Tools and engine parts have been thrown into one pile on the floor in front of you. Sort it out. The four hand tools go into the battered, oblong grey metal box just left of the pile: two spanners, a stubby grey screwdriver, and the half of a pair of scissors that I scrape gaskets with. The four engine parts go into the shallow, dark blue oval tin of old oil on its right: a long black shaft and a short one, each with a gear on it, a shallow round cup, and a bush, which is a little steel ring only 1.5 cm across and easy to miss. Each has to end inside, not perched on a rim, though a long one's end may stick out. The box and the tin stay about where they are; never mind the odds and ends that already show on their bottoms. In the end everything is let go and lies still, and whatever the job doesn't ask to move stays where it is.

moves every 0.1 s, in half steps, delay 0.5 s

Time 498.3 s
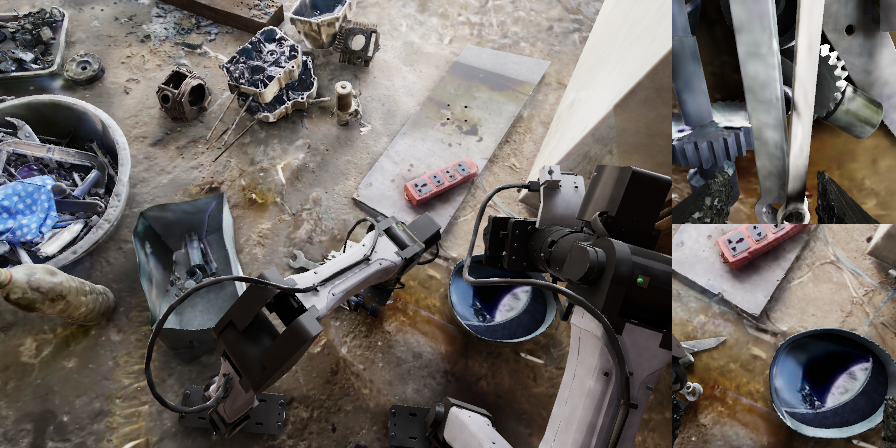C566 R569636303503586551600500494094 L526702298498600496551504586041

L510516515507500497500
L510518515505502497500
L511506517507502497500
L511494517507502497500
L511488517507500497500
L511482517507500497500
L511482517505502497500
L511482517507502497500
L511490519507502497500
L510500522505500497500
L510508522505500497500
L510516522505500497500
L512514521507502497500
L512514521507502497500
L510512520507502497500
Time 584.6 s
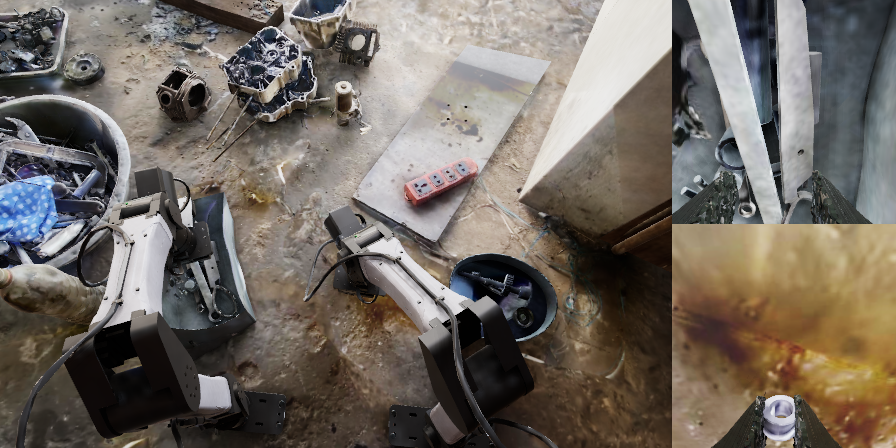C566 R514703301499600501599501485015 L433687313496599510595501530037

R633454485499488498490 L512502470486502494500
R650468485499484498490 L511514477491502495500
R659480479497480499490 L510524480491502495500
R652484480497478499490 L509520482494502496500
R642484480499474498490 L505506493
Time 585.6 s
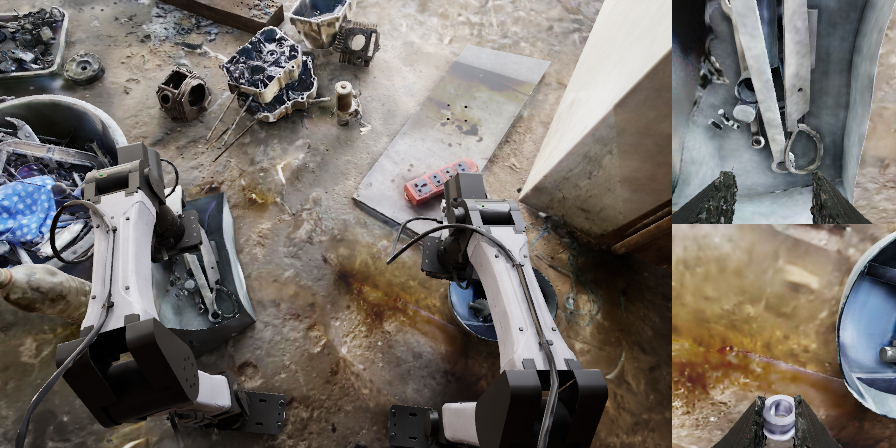C566 R558686302499600500599501486015 L434677308499600498595501530037

R522534505502490499490 L505496496
R512532506504494498490 L505496496
R508524507 L504496498
R507510510 L504496498
R506502508 L504494498
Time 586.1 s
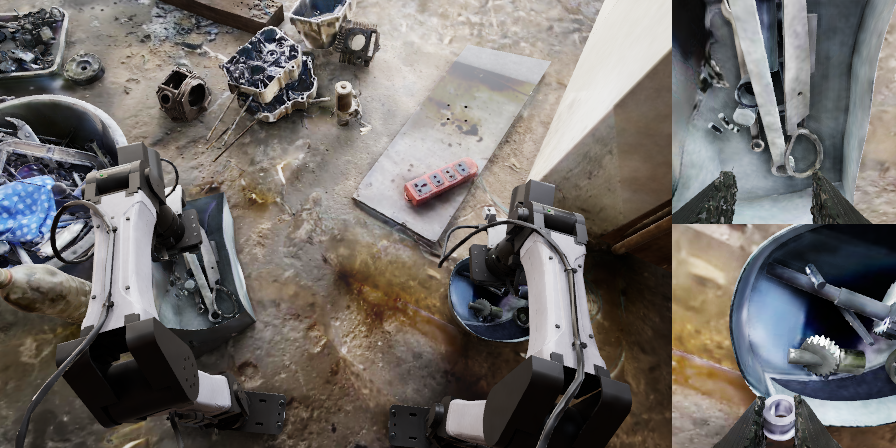C566 R574687299499600498600501495015 L434678308499600499595501530037

R505498506 L504494498
R505498502 L504494498
R504498500 L504494498
R504498500 L504494498
R504498500 L504494498
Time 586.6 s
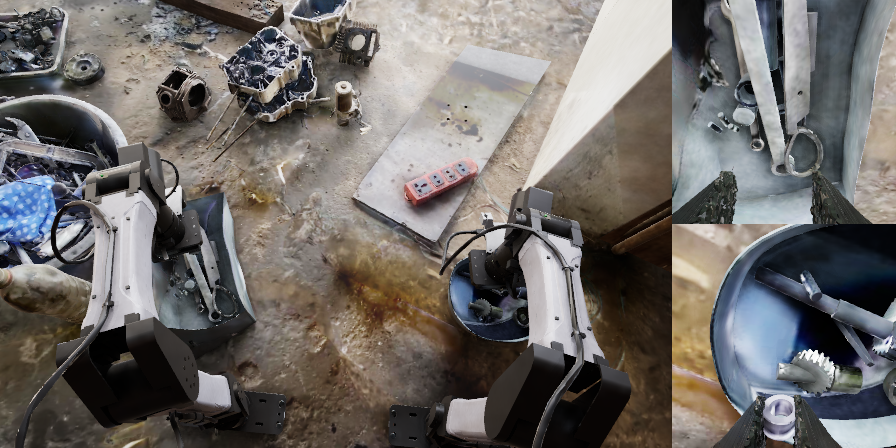C566 R575692299500600499600500498015 L434678308499600499595501530037

R504498500 L504494498
R504498500 L504494498
L502494499
L501494497
L501496497
L501496497
R498510501 L501496497
R498522501 L501496497
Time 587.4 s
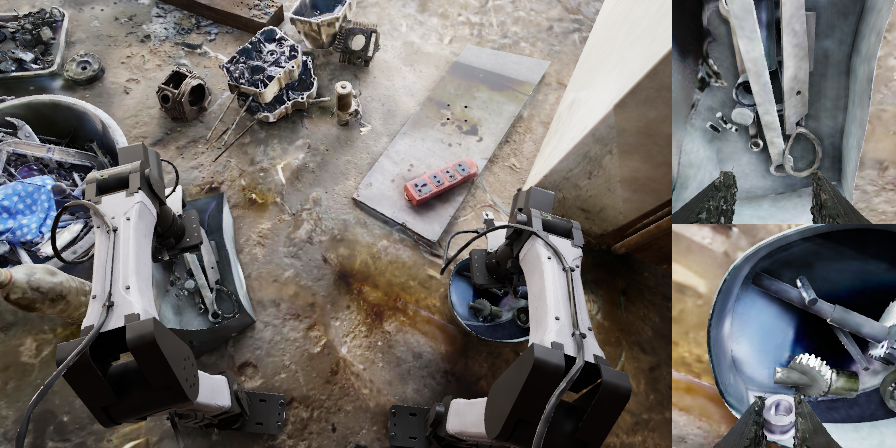C566 R576692300500600500600500497015 L434678308500600499595501530037

R496550502 L501496497
R495572504 L501496497
R495580509
R498576514
R502556521506500499490
R502542521508500498490
R501528520506500499490
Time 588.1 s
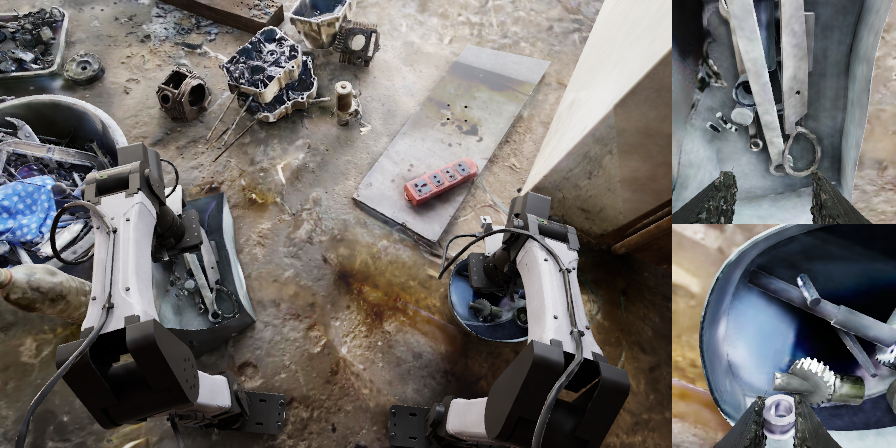C566 R575698298500600498600500497014 L434677308499600500596501530037

R500522513
R498512510
R496508506
R495506504501500502514
R495504503501500502512
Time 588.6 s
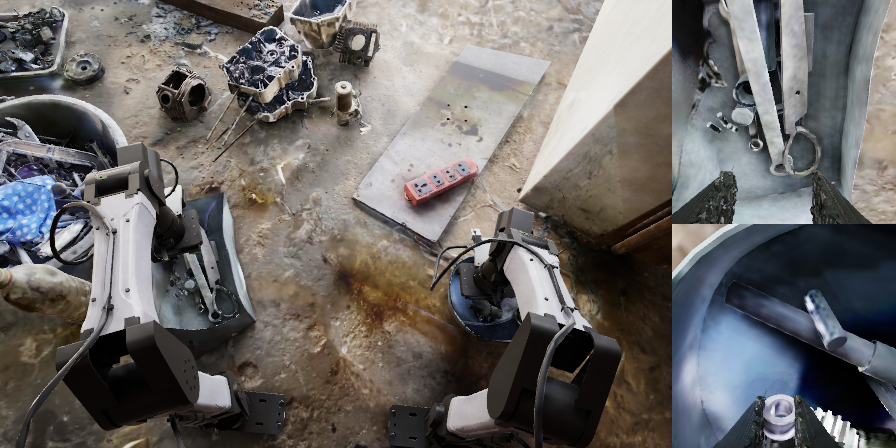C566 R576710298500600498600500497014 L434677308499600500596501529037

R495504503501500502510
R494504501
R494504501
R494502501
R494490501
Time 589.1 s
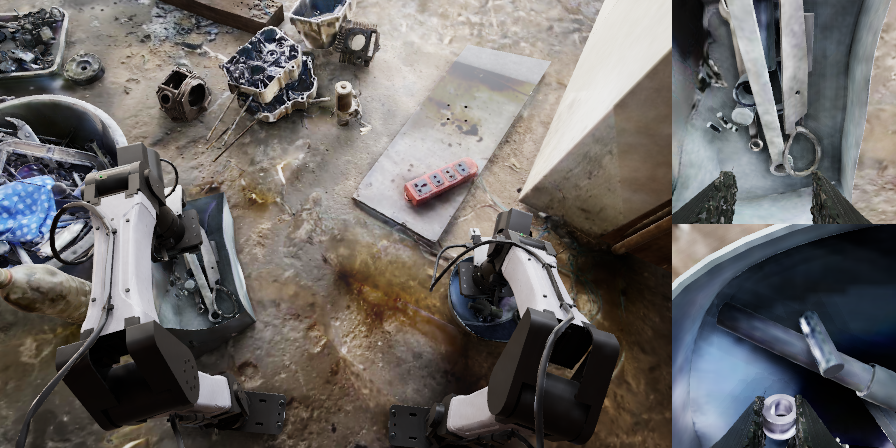C566 R576711299500600500600500497026 L434677308499600500596501529037

R495478503
R495444503
R493408503
R494370505
R493348499
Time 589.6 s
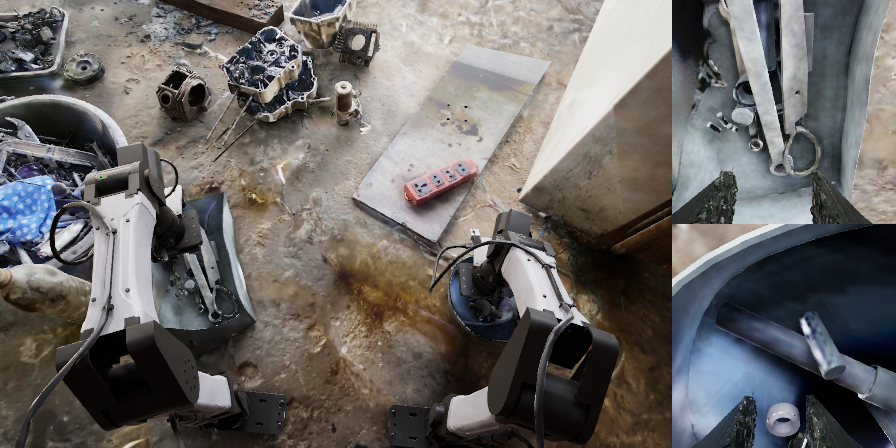C566 R576712299500600500600500497026 L434677308499600500596501529037

R489362487
R486384476491500504500
R483420470489500505500
R485440469489500505500
R485470474493500503500
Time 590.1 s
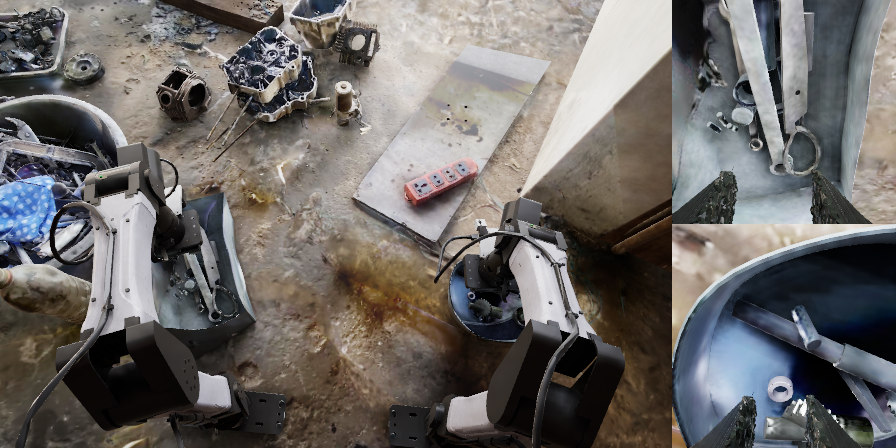C566 R577698303501600503600499497026 L434677308499600500596501529037

R489488481
R490502489
R492512488
R492506493
R496496502
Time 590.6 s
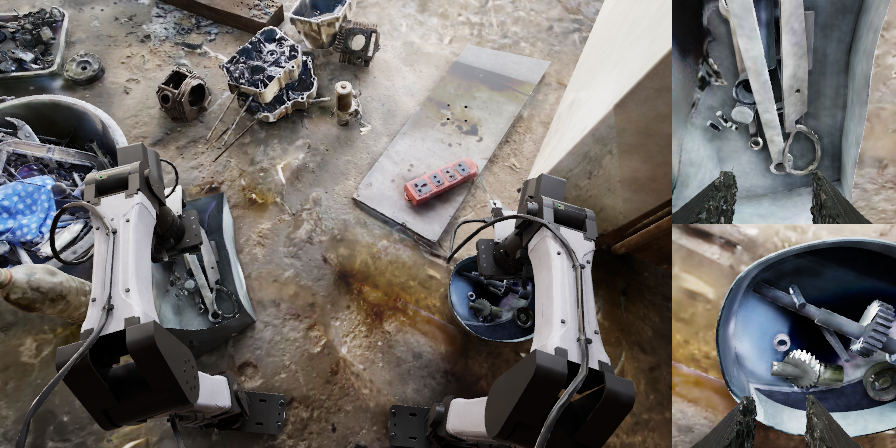C566 R576684302500600500600500497026 L434677308499600499596501529037

R496488506506500499500
R496488506
R495488504
R495488504
R495488504
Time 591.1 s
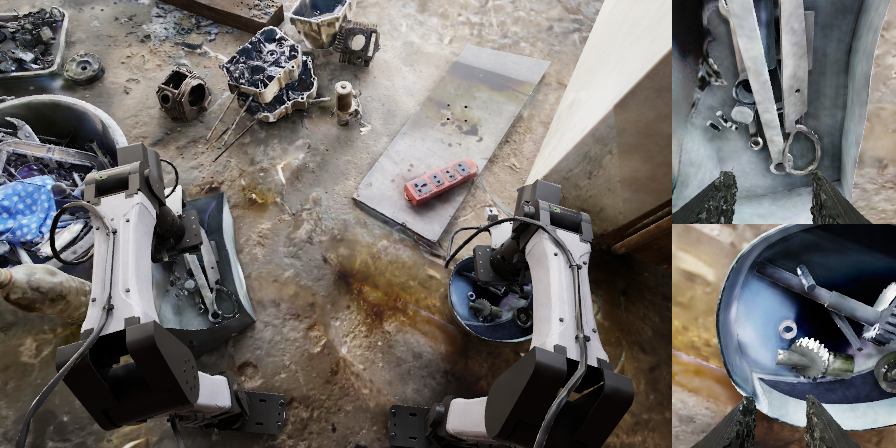C566 R576687299499600497600501497026 L434677308499600499596501529037

R497488504
R497488504
R497488504
R497488504
R497488504
R497488504
R497488504
R497488504
R497488504
R497492504
R499496503
R499496503
R499496503
hold
R499496503
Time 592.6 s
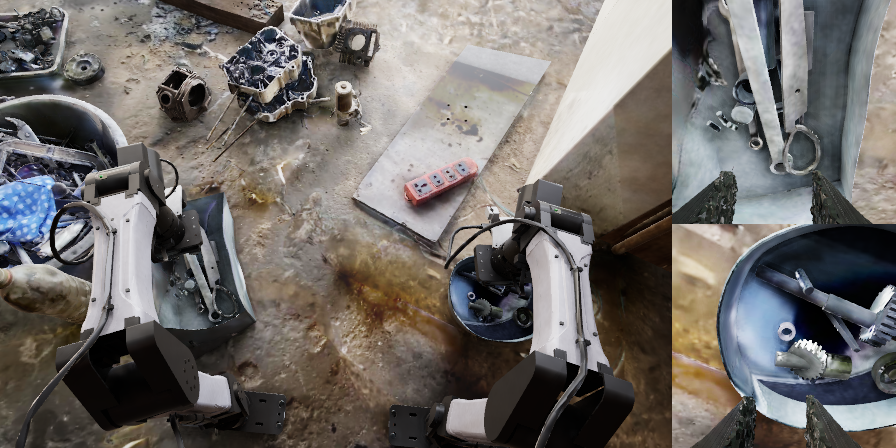C566 R576686300500600499600500497026 L434677308499600499596501529037

hold
hold
hold
hold
hold
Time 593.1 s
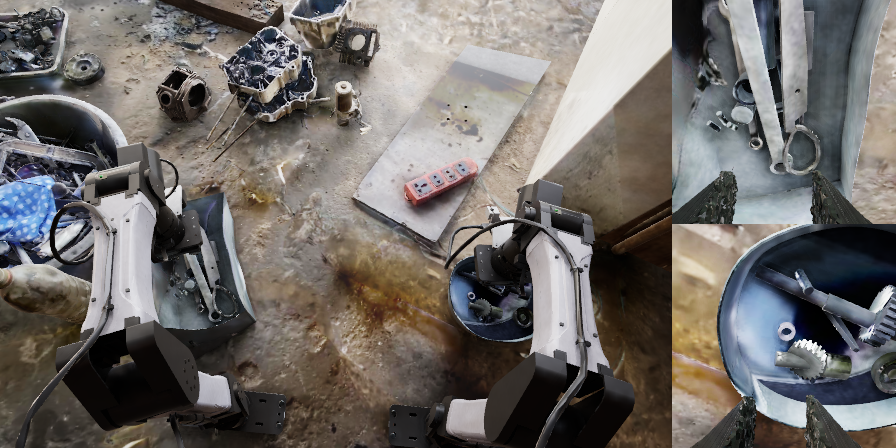C566 R576686300500600499600500497026 L434677308499600499596501529037

done
